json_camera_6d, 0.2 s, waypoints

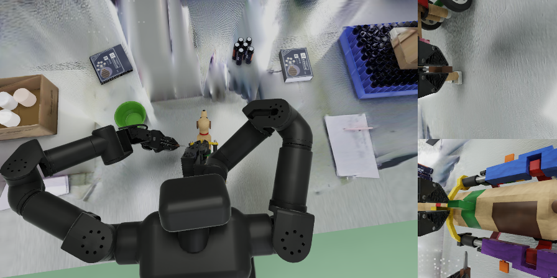R -32 20 1083, 15 -31 94, -99 2 16, 12. L -152 29 1153, 61 19 77, 0 -97 24, 10. Camera 1224, -1 -30 -96
{"right": {"position": [-0.032, 0.020, 1.083], "rotation": [0.070, 0.952, 0.299, -0.986, 0.021, 0.164], "gripper": 0.012}, "left": {"position": [-0.152, 0.029, 1.153], "rotation": [-0.790, 0.151, 0.594, -0.004, -0.970, 0.241], "gripper": 0.010}}

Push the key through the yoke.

{"right": {"position": [-0.032, 0.020, 1.083], "rotation": [0.069, 0.951, 0.301, -0.986, 0.020, 0.164], "gripper": 0.000}, "left": {"position": [-0.145, 0.029, 1.155], "rotation": [-0.785, 0.164, 0.597, -0.012, -0.968, 0.249], "gripper": 0.000}}
